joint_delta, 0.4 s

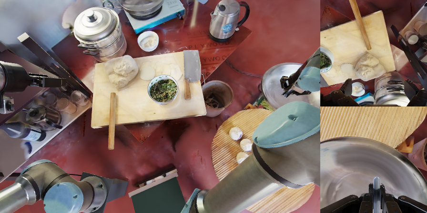R joints 62 -53 83 -117 -93 -2, 655 -525 40, -7 -1 -100, 44 90 -4, 12. L joints 73 -127 113 -103 -82 -14, 370 370 410, 47 1 -88, 0 100 2, 87. Camera 181 -90 852, 34 19 -92, 22 -97 -12

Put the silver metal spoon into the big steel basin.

R456508520458515535488
